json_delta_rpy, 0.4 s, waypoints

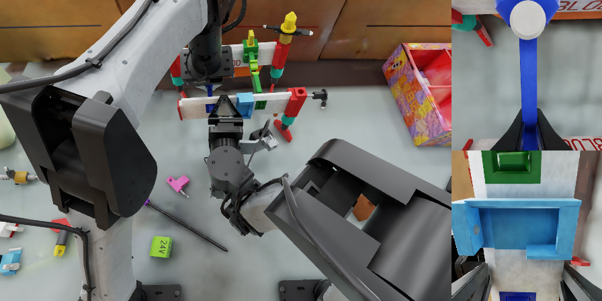R 378 1 143, 100 -1 0, 0 3 -100, 62. L 440 35 153, 22 1 -98, 7 -100 0, 10. Camera 80 6 553, 43 -1 -90, -3 -100 0

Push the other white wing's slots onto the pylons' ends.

{"right": {"position": {"x": 5.7, "y": 0.5, "z": 1.9}, "rotation": {"roll": 0.5, "pitch": -0.1, "yaw": -0.2}, "grip": 0.22}, "left": {"position": {"x": -1.1, "y": 0.5, "z": 0.9}, "rotation": {"roll": 0.1, "pitch": 0.0, "yaw": -0.1}, "grip": 0.00}}
